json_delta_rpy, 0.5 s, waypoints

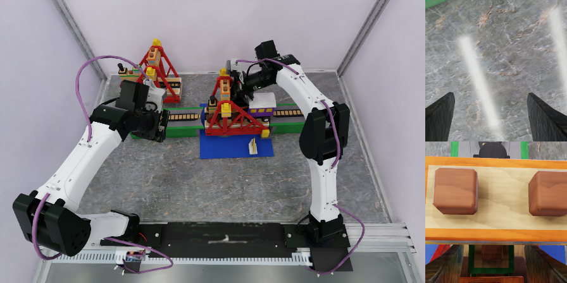R 448 -33 172, -1 87 -50, 100 2 1, 47. L 295 217 186, 52 -17 -84, -31 -95 0, 54. Camera -110 4 850, 49 3 -87, 1 -100 -3

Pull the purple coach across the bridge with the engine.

{"right": {"position": {"x": -2.8, "y": -41.4, "z": 45.1}, "rotation": {"roll": -0.5, "pitch": 0.6, "yaw": -0.3}, "grip": 0.55}, "left": {"position": {"x": 38.9, "y": -45.2, "z": 7.8}, "rotation": {"roll": -2.1, "pitch": 1.1, "yaw": -23.5}, "grip": 0.64}}
